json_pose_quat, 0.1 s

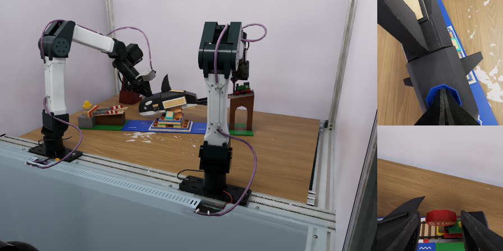R 462 -213 232, 83 25 -49, 30 -95 2, 44. L 362 119 140, 19 -61 -77, -97 -1 -24, 0. Camera -722 -550 503, 85 38 -37, 41 -91 0
{"right": {"position": [0.462, -0.213, 0.232], "rotation": [0.068, -0.853, -0.137, -0.499], "gripper": 0.044}, "left": {"position": [0.362, 0.119, 0.140], "rotation": [0.147, 0.640, -0.688, 0.309], "gripper": 0.000}}

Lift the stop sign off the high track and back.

{"right": {"rotation": [0.067, -0.851, -0.138, -0.502], "gripper": 0.019}, "left": {"position": [0.360, 0.119, 0.135], "rotation": [0.146, 0.640, -0.689, 0.306]}}
